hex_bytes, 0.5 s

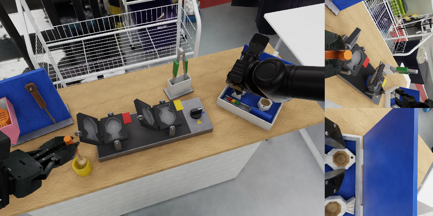R 283 706 569, 29 85 45, 84 1 -55, 41. L -225 572 281, 47 50 73, 84 1 -55, 16. Camera 835, 0 83 56, 100 0 0

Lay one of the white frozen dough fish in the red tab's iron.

8028007FC800800800FFF7E27CA7DA800800800FFF
